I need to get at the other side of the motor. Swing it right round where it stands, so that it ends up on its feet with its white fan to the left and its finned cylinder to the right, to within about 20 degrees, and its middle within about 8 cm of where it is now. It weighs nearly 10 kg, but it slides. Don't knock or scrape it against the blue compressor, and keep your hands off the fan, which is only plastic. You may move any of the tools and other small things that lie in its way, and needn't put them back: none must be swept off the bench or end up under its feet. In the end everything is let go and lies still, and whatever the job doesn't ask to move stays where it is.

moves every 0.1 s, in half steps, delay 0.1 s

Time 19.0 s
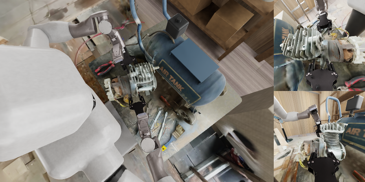C575 R497689296476505597597504524037e538641171 L495688329541572444409532475046e386645357

L498502501500500500491
hold
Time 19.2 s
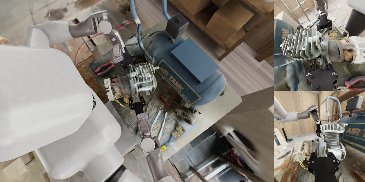C575 R497689296476505597597504524037e538641171 L495688329541572444409532475038e386645357

hold
hold
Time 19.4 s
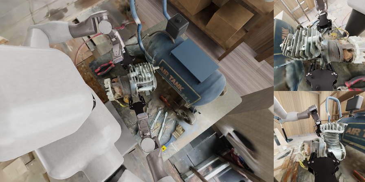C575 R497689296476505597597504524037e538641171 L494689329541572444409532475037e385645357

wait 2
R502502508500494500500 L494498510502496499500
R506504517500488500500 L487498520502490499500
R506504517499490498500 L486498518502490501500
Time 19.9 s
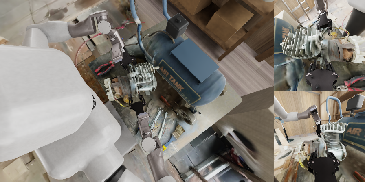C575 R497689297472505596596505527037e539641171 L494688331542572445409532473037e384643357

R507504513499494498500 L491500513502494501500e483458515
R504504507 L500496506e496466518
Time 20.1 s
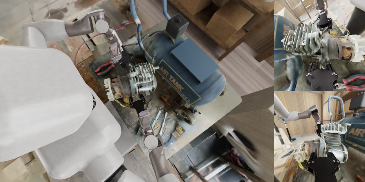C575 R497689298469504595595505531036e539642173 L493688332544572447410532470037e382640357

R501502502 L504496509506502500500
R496500499500504500500 L514494505508506500500
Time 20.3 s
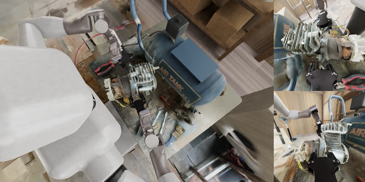C575 R497689299468504595595504532036e540642173 L492688333544573448410532470037e381637359

R491498498 L518492504508508500500
R487498499501504504500 L522492505510508499500e527494518
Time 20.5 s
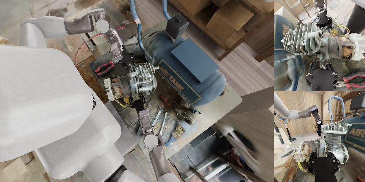C575 R497689299469504595595504530036e539642173 L493688333542575449409533473037e383638359

R483498498503504503500 L522492505514510498500e530488521
R477496498503506503500 L529488507516512498500
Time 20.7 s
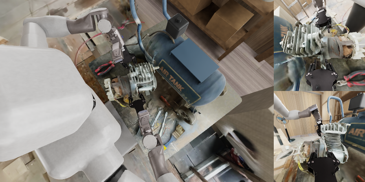C575 R497688299472503596596505528037e539643173 L494688333539577449408532478038e386638361

R470496497503504505500 L536486509517512495500
R464494497503502505500 L544484509517514495500
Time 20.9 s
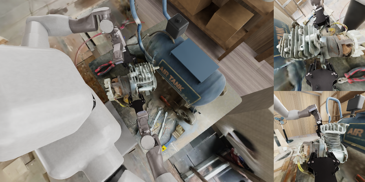C575 R496688299475502597597505524037e538644173 L494689332535580452406532486040e389638362

R460494498503502505500 L548482508517516495507e556492523
R460492498 L549480506517516494500e554480525
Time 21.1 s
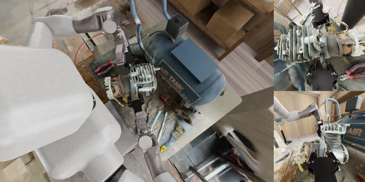C575 R496688299479501598598505521038e537645173 L496689333530584454405531493040e394639363

R458492498501498504500 L549478504518518491500
R459490500503500503500 L548478500518518491500
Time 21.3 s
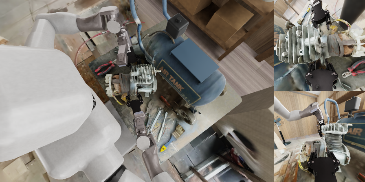C575 R494688299480501598598506520038e536647173 L499689333527586457405531502041e399638366

R461490500 L547476496518518491500
R461488502503498503500 L546476492514520490500e550476518
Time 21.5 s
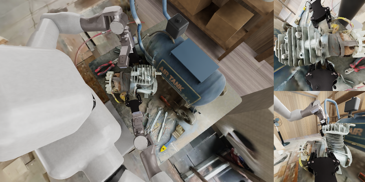C575 R493688300482500598598506518038e535648173 L501688333525589461405531510041e403638367

R463488501 L543478491510522491500e550468518
R462488504 L541478489507522494500
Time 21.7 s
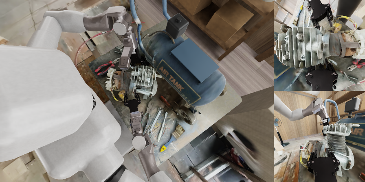C575 R492688300484500599598506516038e535649174 L503688332522590464407531519041e408636368

R460488506501494502500 L543478485505524495500
R458486507502494501500 L541478481505526495500
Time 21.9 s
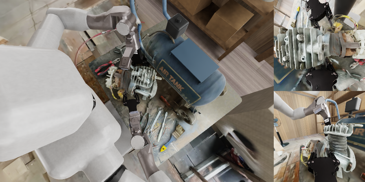C575 R490688300484500599598507516038e534649174 L506687332519591464408530527041e412634369

R500500500500500500500 L500500500500500500500
R500500500 L500500500500500500500
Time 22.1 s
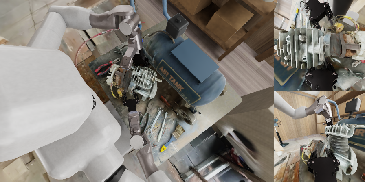C575 R490687301484499599598507516037e534650174 L507687332518591464409530530039e414632370

hold
R504504501
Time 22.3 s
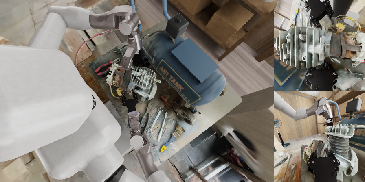C575 R489687300483499599598507517037e534650174 L507687331518591464409530530038e414633370

R504504501 L502496501
R504502501 L502496501
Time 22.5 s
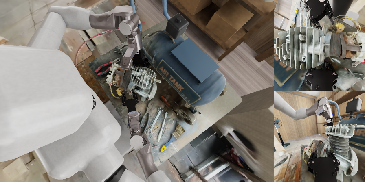C575 R489687300483499599598507517037e534650174 L507687331518591464409530530038e414633370

R504502501
R504504501
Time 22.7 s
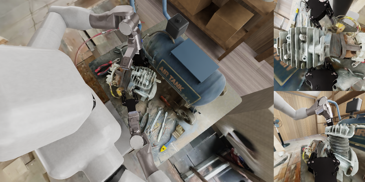C575 R489687300483499599598507517036e534650174 L507687331518591464410530530038e414632370

R502502501
hold
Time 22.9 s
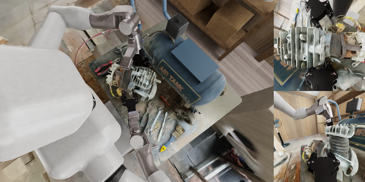C575 R489687300483499599598507517036e534650174 L507687331518591464410530530038e414632370

hold
hold
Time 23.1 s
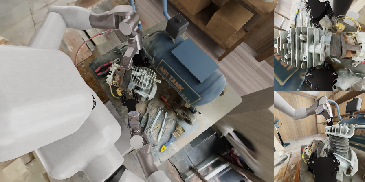C575 R489687301483499599598507517036e534650174 L507687331518591464410530530038e414632370

R498498501 L502498499
R494494502 L505496497
R490490501 L507494496
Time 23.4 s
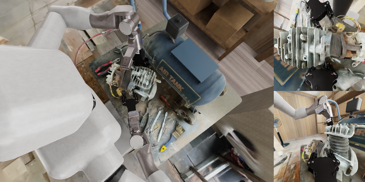C575 R489687301484499599598507516036e534650174 L507687331518591464410530530038e414632370

R488488501 L509492496e509468510
R484488500 L511490493500504500500e513462511
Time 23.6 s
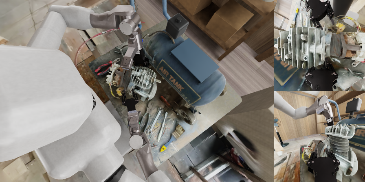C575 R489687301484500599599506516036e534650174 L507687331517592464409529530038e415631370

R480486501 L514490490501506498500
R476484502 L519488487501510496500
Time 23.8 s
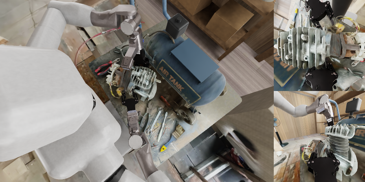C575 R489687301485501599599506515036e534650174 L507687331516592464409528532038e416628371

R470482504502496501500 L523486484499512496500
R465480507504494501500 L528486480499516496500e536466505
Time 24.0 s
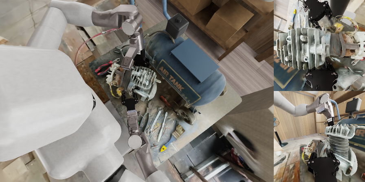C575 R489687301486501599599506514037e534650174 L507687331513593465410526536039e418627372

R463480508504494501500 L529486476498520494500e541458506
R463480508504492501500 L528486474500520494500
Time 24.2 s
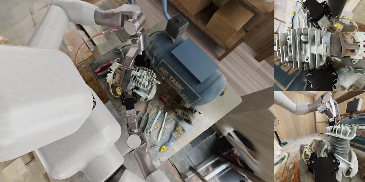C575 R488687302486502599599505514037e533651175 L508687330510593465412525541040e421624372

R463480510505492503500 L528486472498520494500
R463480510505494503500 L525486471498522494500
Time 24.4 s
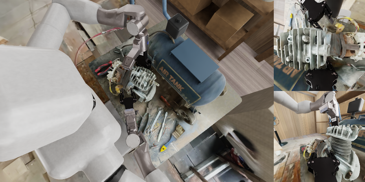C575 R486686302486502599599504514037e533652175 L509686329508593465416525547040e425622372

R466480511504494501500 L525486469498520494500e539466498
R468482511504494501500 L522488467499520496500e539458498
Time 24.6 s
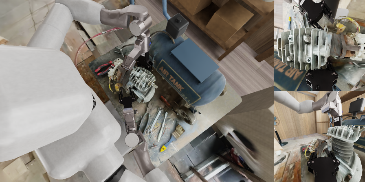C575 R485686303485501599599504515037e533653176 L511686328506594466419525554040e428621372

R468480512504492501500 L522488467499522496500
R472480511505494503500 L521488468497518495500
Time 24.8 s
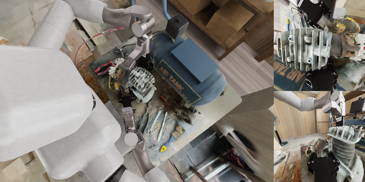C575 R484686304485502599599503515037e532654177 L511686327503594467423523560040e431617372

R475482509503494503500 L519488470495512495500
R479482506503494503500 L514488474495506495500e514472498
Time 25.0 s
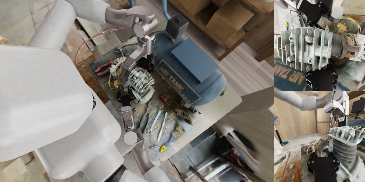C575 R483686305484502599599504516037e532654177 L512686326501595467427523564041e434616371

R480482503504494501500 L512488476495502495500e508472500
R482482503504496501500 L513488478495502495500
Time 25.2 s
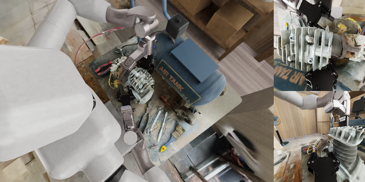C575 R483686305484502599599504516037e532654177 L512686326500595467428523565041e435614371

R482484503505496503500 L513488478495502495500
R482482503505496503500 L513488478495500495500
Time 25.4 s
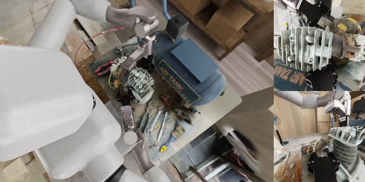C575 R483686305484502599599503516037e532654178 L512686326500595468428523565040e435613371

R482482503505496503500 L511488479495500495500
R482484503505496503500 L511488479495502495500
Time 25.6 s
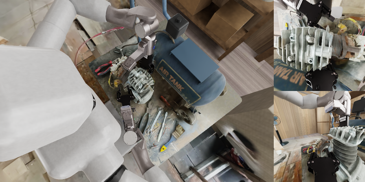C575 R482686305484502599599504516037e532655178 L512686326500595468428523565040e435613371

R482484503505496503500 L511488479493502496500
R484482502503496503500 L511488479493502496500
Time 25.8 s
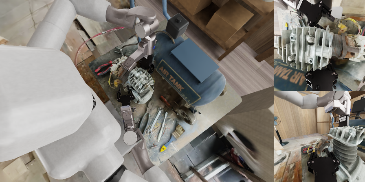C575 R482686305484501599599504516037e532655178 L512686326500595468428523565040e435613371

R484484502502496501500 L511488479495500495500
R484484500504496501500 L511490479495500495500
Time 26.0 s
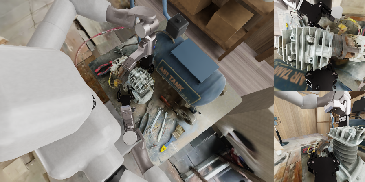C575 R482686306484502599599504516037e532655178 L512686326500595467428523566040e435613371

R484484500504494501500 L511490479495500495500
R484484500505496503500 L511488479495502495500
